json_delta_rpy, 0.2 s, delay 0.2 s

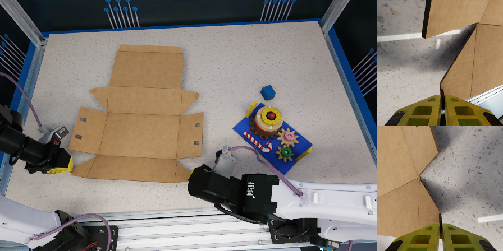R 140 -14 56, 45 43 -78, -39 -70 -60, 2. L 189 347 51, -20 -49 -85, 14 -87 47, 3. Camera -1 6 696, 42 -1 -91, -5 -100 -1

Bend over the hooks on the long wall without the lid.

{"right": {"position": {"x": 0.3, "y": -5.3, "z": 1.9}, "rotation": {"roll": -10.1, "pitch": 1.7, "yaw": 3.9}, "grip": 0.00}, "left": {"position": {"x": 3.1, "y": 2.4, "z": 3.1}, "rotation": {"roll": 11.6, "pitch": -0.8, "yaw": -5.0}, "grip": 0.00}}
